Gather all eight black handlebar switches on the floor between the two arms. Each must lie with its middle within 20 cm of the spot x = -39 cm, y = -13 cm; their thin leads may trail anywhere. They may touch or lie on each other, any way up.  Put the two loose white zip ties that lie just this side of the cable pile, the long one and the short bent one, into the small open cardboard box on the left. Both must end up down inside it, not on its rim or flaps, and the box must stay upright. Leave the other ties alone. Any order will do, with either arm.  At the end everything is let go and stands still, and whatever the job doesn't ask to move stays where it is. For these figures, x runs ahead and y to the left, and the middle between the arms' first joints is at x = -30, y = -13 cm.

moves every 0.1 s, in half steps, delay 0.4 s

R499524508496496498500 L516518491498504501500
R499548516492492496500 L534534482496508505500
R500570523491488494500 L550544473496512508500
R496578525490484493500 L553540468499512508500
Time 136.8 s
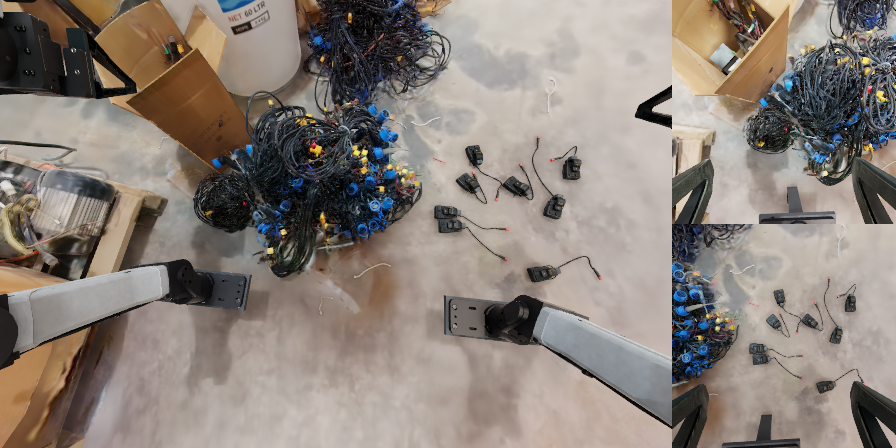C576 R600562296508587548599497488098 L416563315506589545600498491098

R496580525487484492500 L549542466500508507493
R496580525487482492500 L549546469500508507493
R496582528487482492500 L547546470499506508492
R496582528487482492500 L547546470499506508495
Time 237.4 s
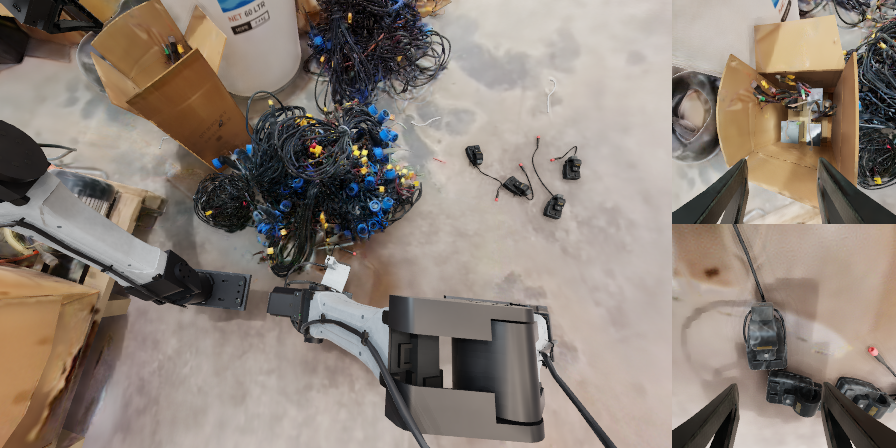C576 R492664237504600499596496474057 L394569358515584551568529433050

R577480553501478504500
R575484551501476504500
R573486548502474506500
R571486549502474506500
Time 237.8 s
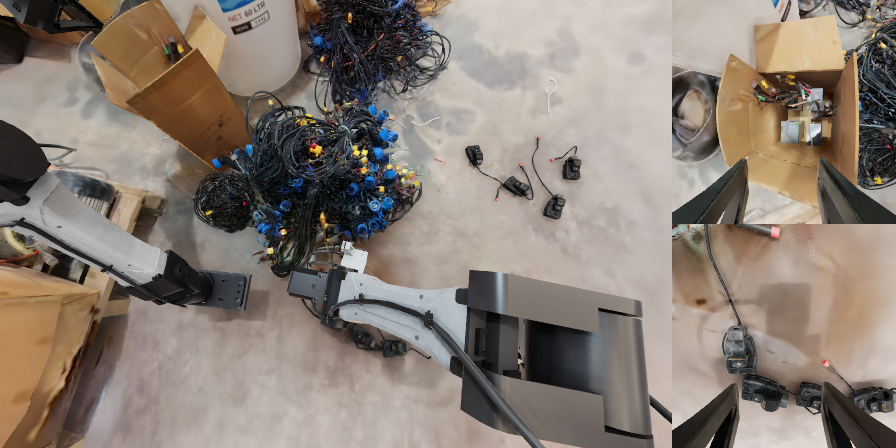C576 R504657244505600499598495480057 L394569358515584551568529433050

R571486549502474506500
R573488551502474506500
R574490549502472506500
R575490547504472505500
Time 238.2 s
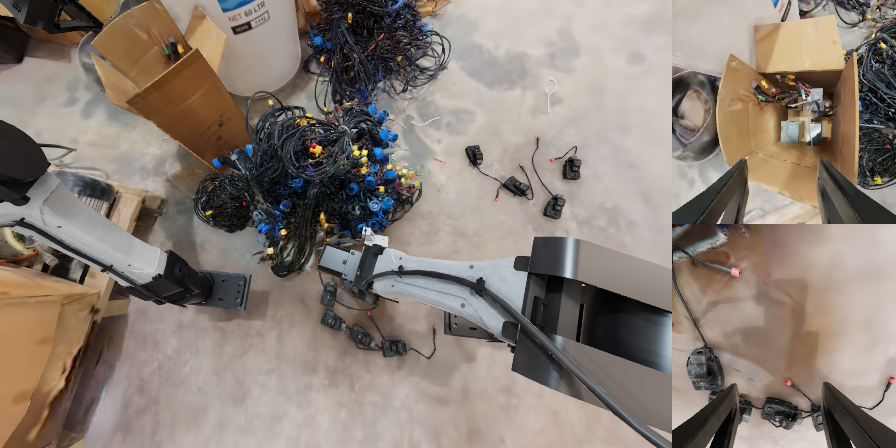C576 R519656252506600498599493489057 L394569358515584551568529433050

R575492547504472505500
R575492547504470505500
R576492548504470505500
R575492547504470505500
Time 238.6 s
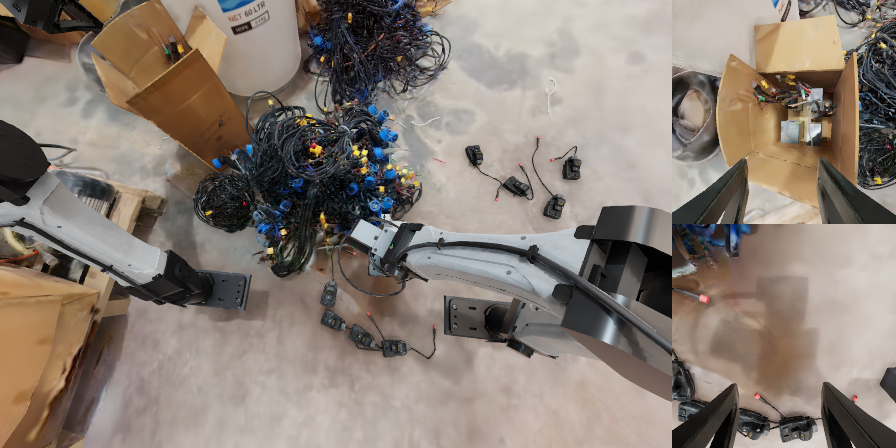C576 R532655259506600497600494497057 L394569358515584551568529433050

R575492547506470505500
R575494547505468504500
R576494545505468504505
R578494544505468504505
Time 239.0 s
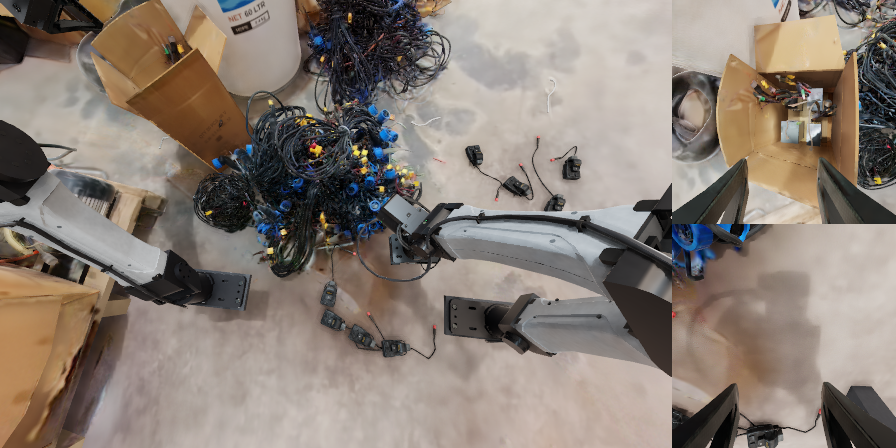C576 R544655267505600496600495505057 L394569358515584551568529433050

R577494543504468502500
R577494543504468502500
R576494545506468501500
R575494551506468501500
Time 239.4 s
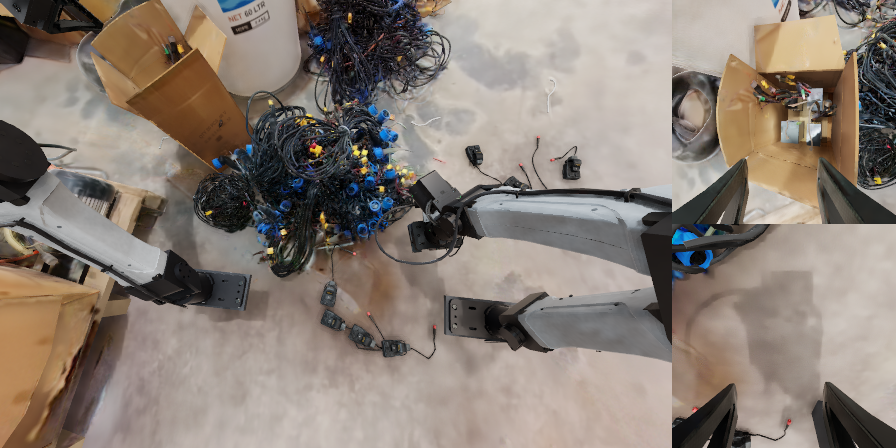C576 R555655274503600496599497512061 L394569358515584551568529433050

R575494554506468501500
R577496553504468499500
R577496550504468499500
R577498550504468499500
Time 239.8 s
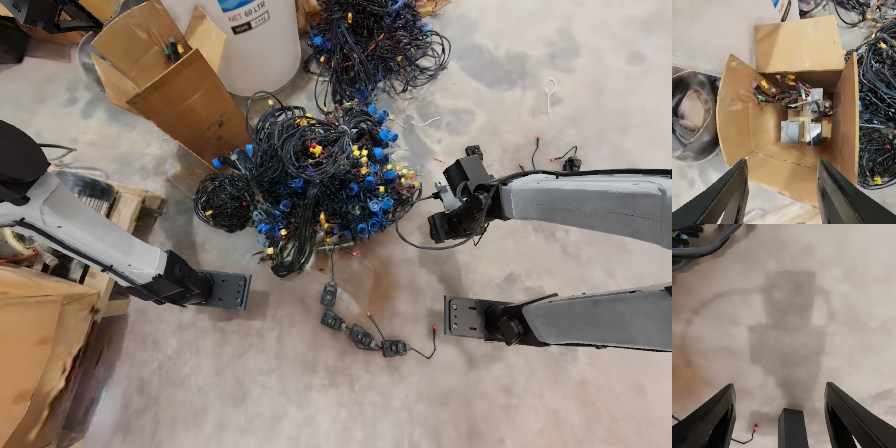C576 R569654281502600497598499522062 L394569358515584551568529433050

R580500547502470499500
R581504545502470499500
R579508546502472499500
R578510544502472499500
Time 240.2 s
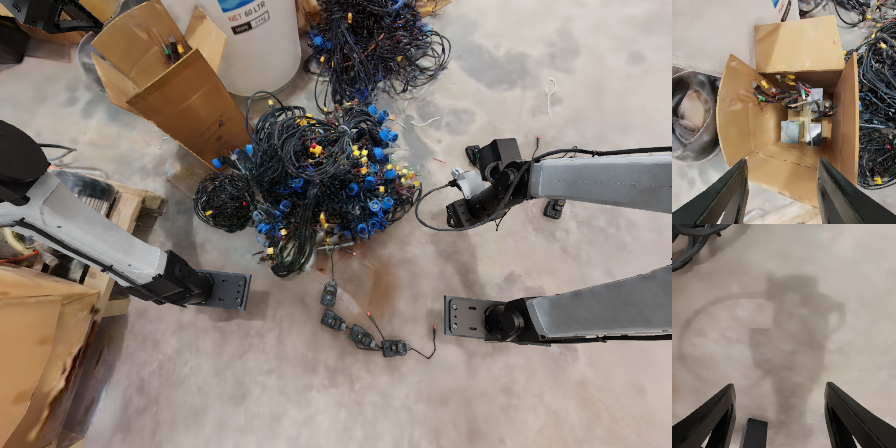C576 R579654289501600499595500530062 L394569358515584551568529433050

R578514541502472499500
R580516540500472497500
R580516540500474497500
R578516541500474497500
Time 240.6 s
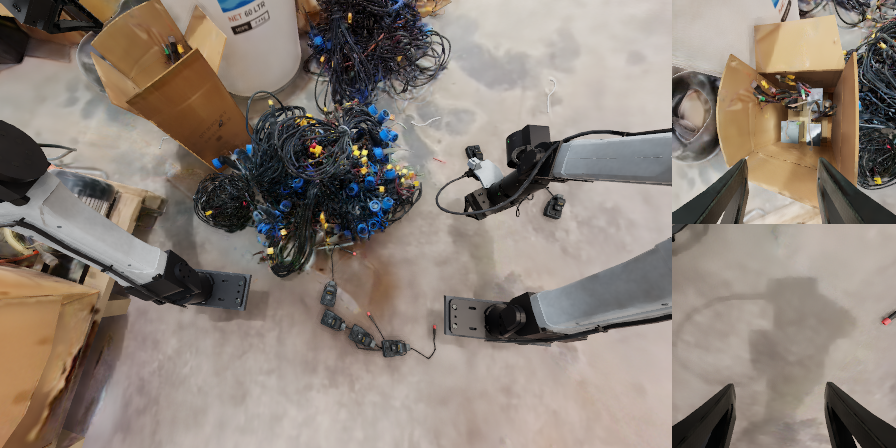C576 R592656296500600499592500539062 L394569358515584551568529433050

R580516540502474499500
R581518539502476499500
R581518539499476498500
R581518539499476498500
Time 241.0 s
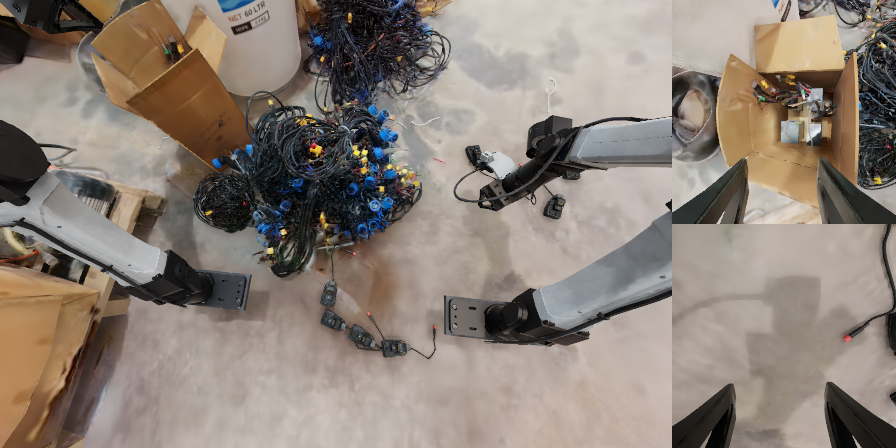C576 R605660305500600500587500549062 L394569358515584551568529433050

R581518539500476497500
R579516536500478497500
R558512521500482497500
R550510517500484497500
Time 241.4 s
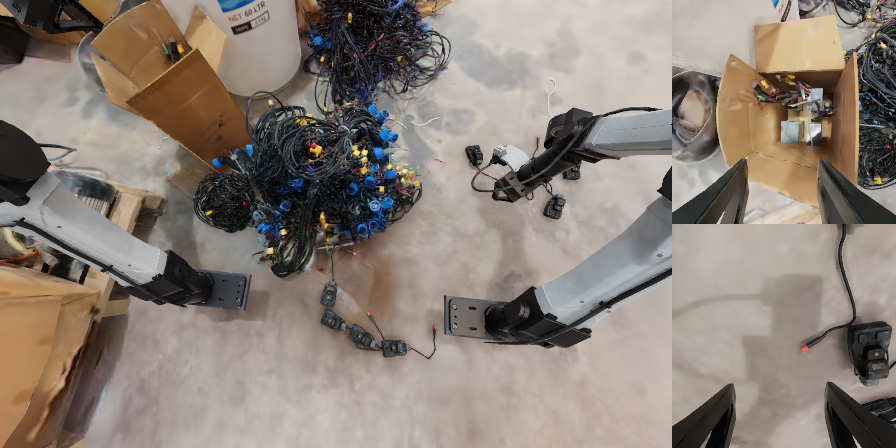C576 R616663311499600499583501556062 L394569358515584551568529433050

R545508514499484498500
R549508516500486497500
R546508511500490497500
R534506505499492498500
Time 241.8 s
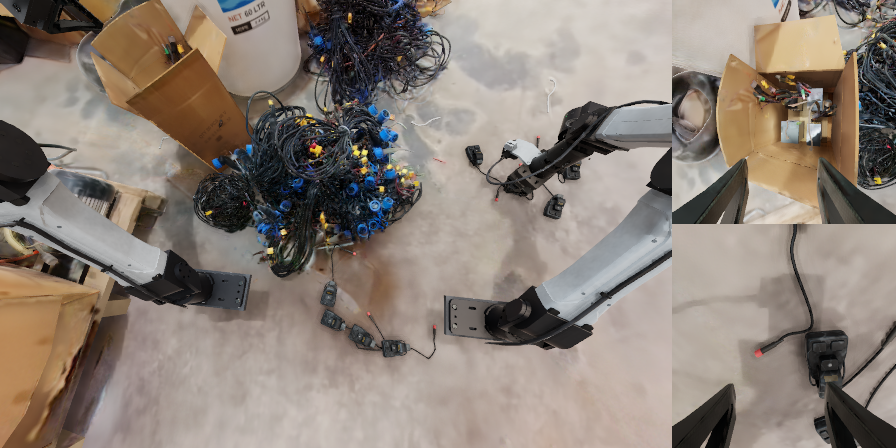C576 R626666318500600500578501563062 L394569358515584551568529433050

R528506501499494498500
R527504502499494498500
R528504501499494498500
R531504502
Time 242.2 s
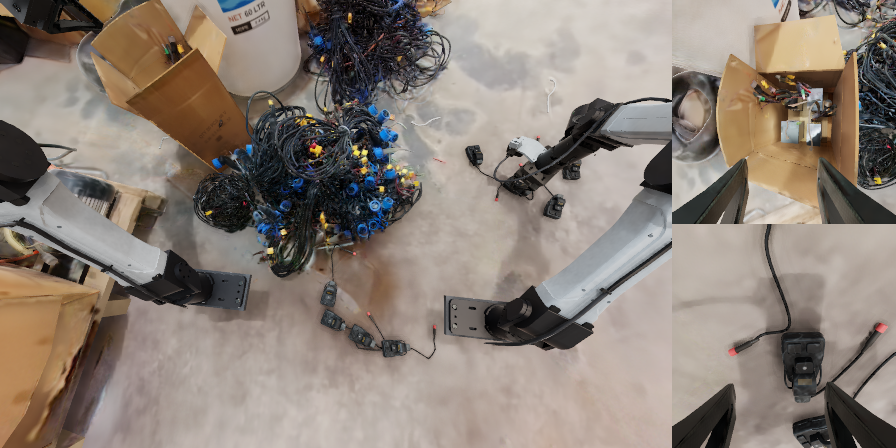C576 R631667321500600500575500566062 L394569358515584551568529433050

R531504502
R528506501499496498500
R523504498
R518502494
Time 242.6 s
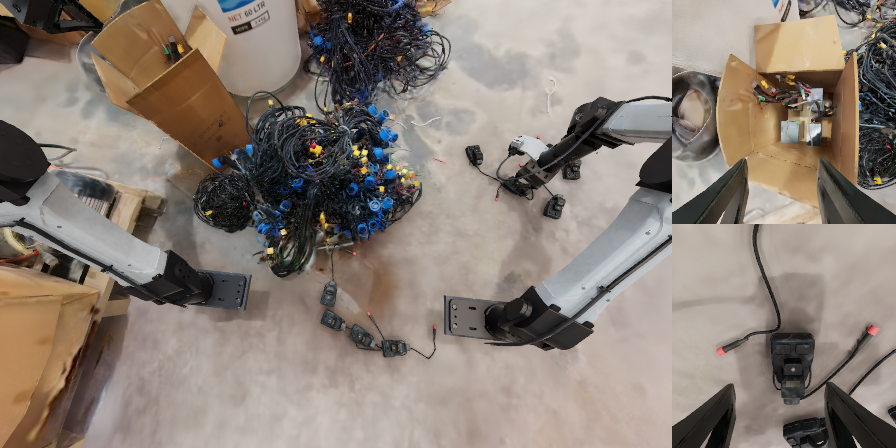C576 R633668322500600500573500568062 L394569358515584551568529433050

R514500492
R515500494
R515500494
R514500495
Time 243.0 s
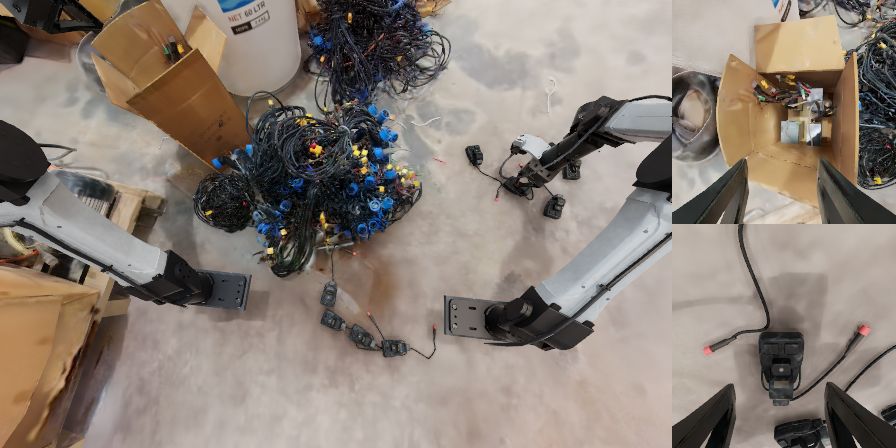C576 R635669323500600500572500569062 L394569358515584551568529433050

R508502494
R503502498
hold
hold
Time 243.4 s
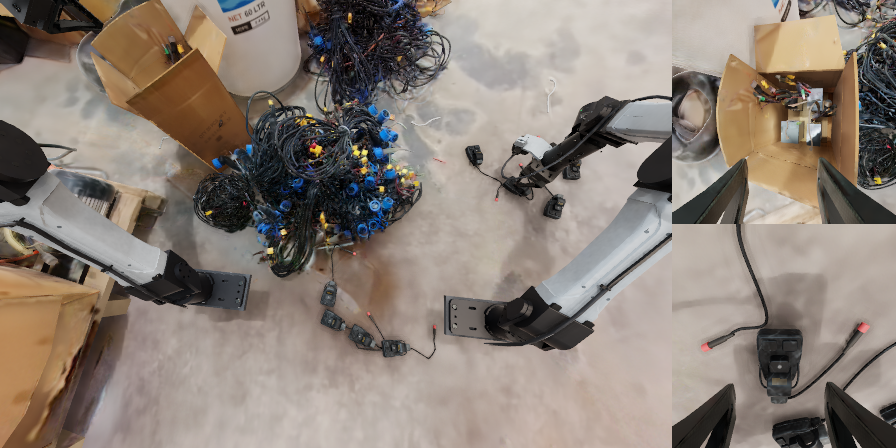C576 R636669323500600500572500569062 L394569358515584551568529433050

hold
hold
hold
R496520501
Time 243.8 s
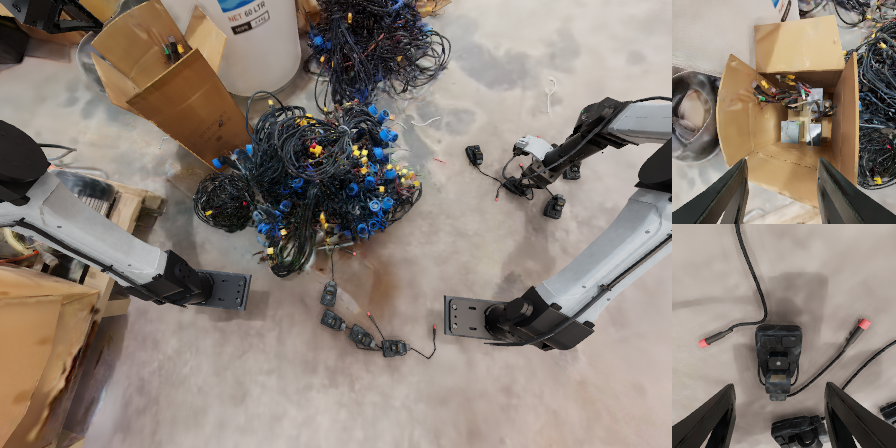C576 R637669323500600500572500570062 L394569358515584551568529433050

R492540503500504500500
R490540500
R493538500
R498530507
R498530507
R496528505
R498520507
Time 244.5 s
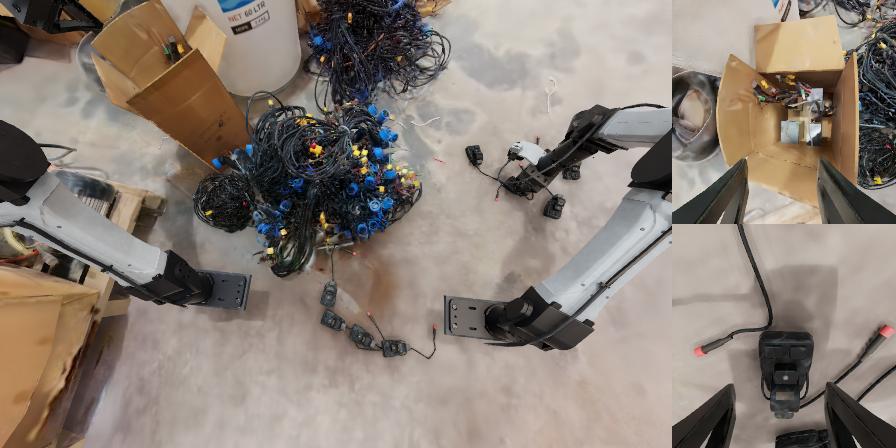C576 R636675321499600498572503569062 L394569358515584551568529433050

R499514508
R500514510503504498500
R499516508503504498500
R499518508
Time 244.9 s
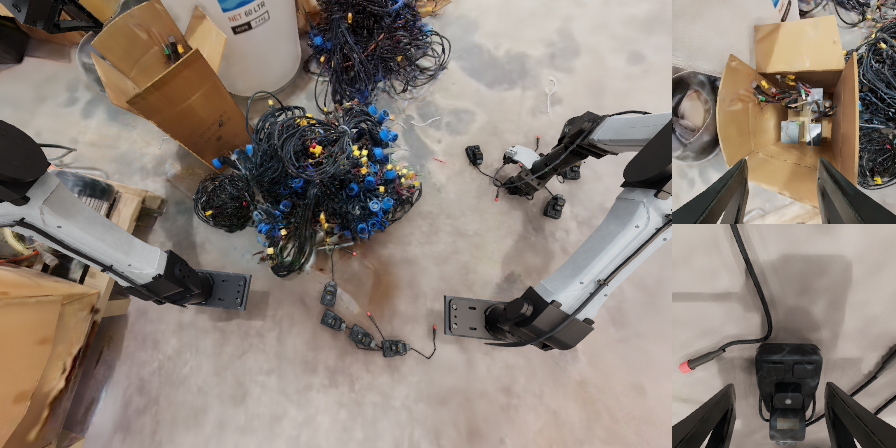C576 R636680321498600497572503569062 L394569358515584551568529433050

R498516507
R498510507
R499502508
R499502508
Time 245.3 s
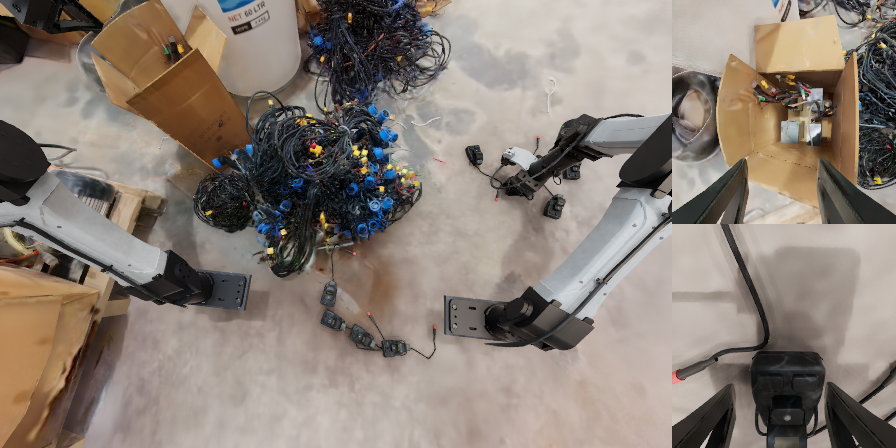C576 R636682321499600498573502569062 L394569358515584551568529433050

R499502508
R499502508
R498500507
R496500505502502499460
R495500504500500500460
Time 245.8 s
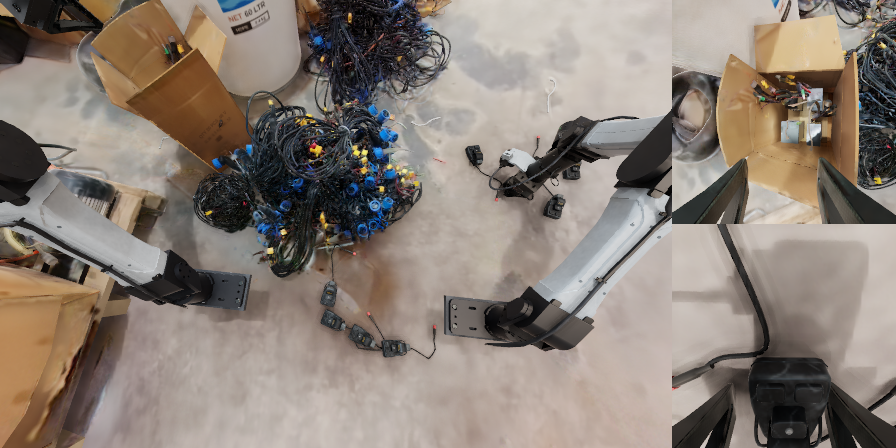C576 R636683321499600498573502569062 L394569358515584551568529433050

R496500501500500500460
R496500501500498500460
R497500500500500500460
hold
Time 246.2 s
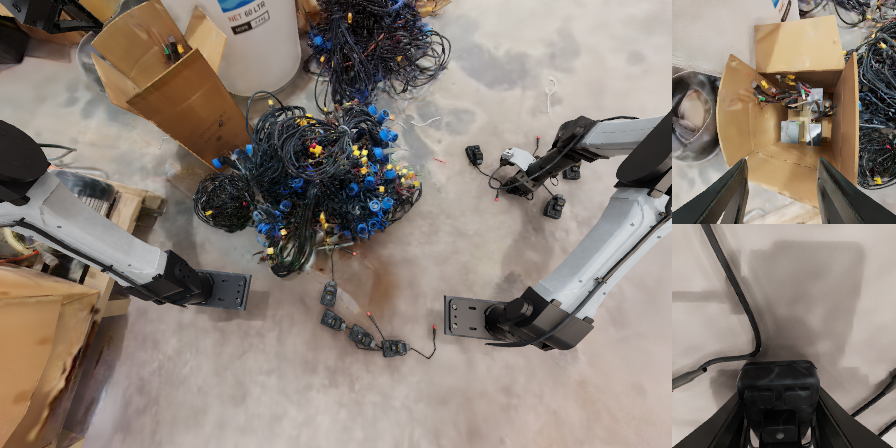C576 R637683322500600499574501567041 L394569358515584551568529433050

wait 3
R498474497
R495446496
R479408486
R467372482503498500490
R454352482508498497490
R443356477509498496490
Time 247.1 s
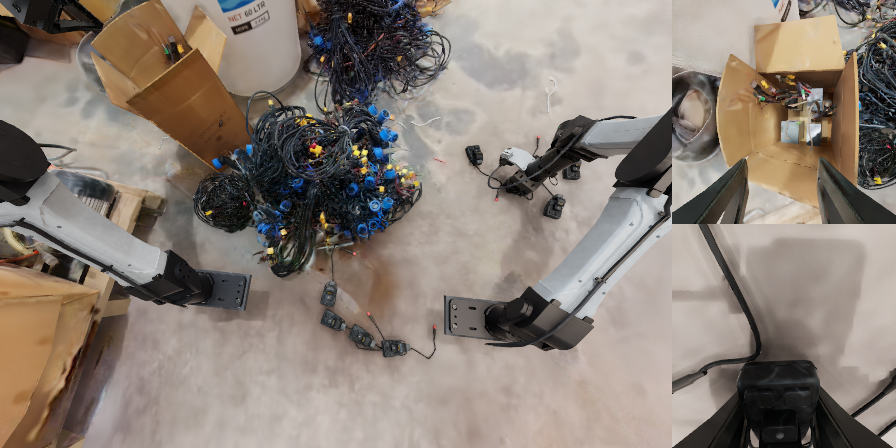C576 R636683322500600498574501567041 L394569358515584551568529433050

R435386466506500498490
R436412461
R438436457
R435448453503502500490
